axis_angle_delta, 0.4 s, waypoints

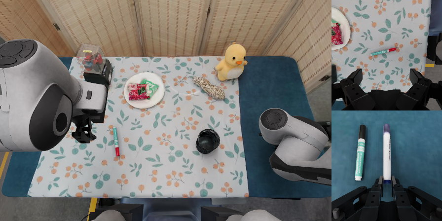R 358 -436 48, 3 -48 -88, -100 -7 1, 13. L 332 257 309, 1 -2 -100, -100 -2 -1, 85. Camera 141 24 861, 40 2 -92, 3 -100 -1

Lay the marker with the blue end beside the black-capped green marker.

right position: 0.1 -0.8 -1.8; rotation: -0.80 -0.38 -0.46 1.5; gripper: 0.0
